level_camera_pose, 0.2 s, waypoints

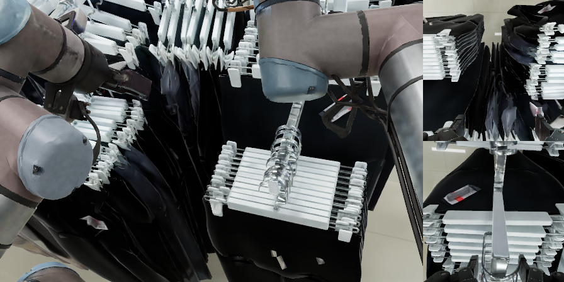R 85 487 605, 16 82 55, -96 0 28, 54. L -240 493 521, 17 88 45, -94 1 34, 88. Camera 1860, -13 78 61, 99 17 0
R521622401516582555404500528054 L440623380517588545406501534088

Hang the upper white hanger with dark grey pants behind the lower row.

R522618401518582554405500530044
